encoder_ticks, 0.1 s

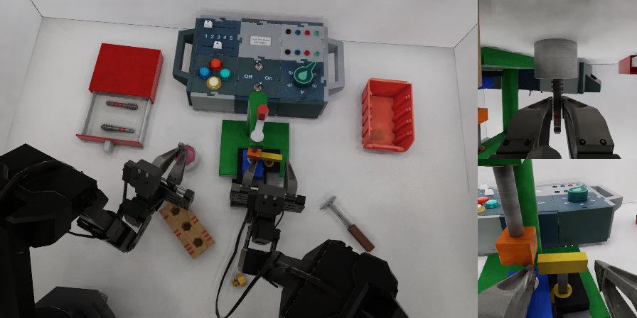R joints 58 46 33 66 -78 -10, 366 -46 77, 98 -10 -15, -10 -100 0, 57. L joints -22 39 59 0 -82 0, 371 149 72, 89 -35 -28, 37 93 1, 10. Camera 154 16 774, 29 1 -96, 9 -100 1
2705,2571,2426,2802,1163,1929,57,1797,2489,2721,2044,1115,2053,10

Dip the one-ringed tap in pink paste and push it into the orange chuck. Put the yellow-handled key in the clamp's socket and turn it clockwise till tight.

2740,2539,2493,2809,1147,1960,58,1795,2492,2723,2042,1119,2054,0
